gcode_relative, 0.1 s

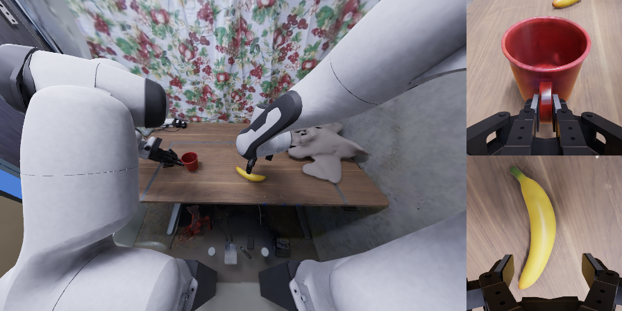R 439 -54 113, 1 7 -100, -93 37 2, 66. L 508 351 67, 8 -80 -60, -100 -9 -1, 12. Camera 9 33 641, 70 1 -72, 1 -100 0

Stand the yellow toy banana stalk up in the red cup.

T1 G91 G1 X-0.7 Y-3.8 Z-2.2 A0.0 B-0.2 C0.8 S66.3
T2 G91 G1 X0.0 Y0.0 Z-1.7 A-0.2 B0.1 C0.1 S0.2
